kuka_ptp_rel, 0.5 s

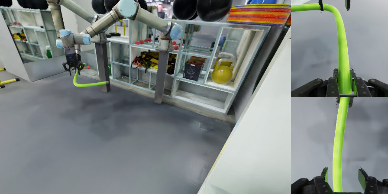R joints 213 -20 53 -124 -90 263, -559 259 461, 0 0 -100, 64 -77 0, 60. L joints 226 -32 121 -11 51 -71, -430 362 409, -56 -34 -76, -52 85 -1, 23. Camera -1374 -565 890, 83 22 -52, 29 -96 6

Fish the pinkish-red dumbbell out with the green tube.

R: PTP_REL {A1 3.17, A2 -11.75, A3 20.60, A4 -9.14, A5 -1.28, A6 -3.01}
L: PTP_REL {A1 -14.95, A2 -0.34, A3 2.86, A4 -0.32, A5 13.21, A6 0.44}
L: GRIP(0.1)
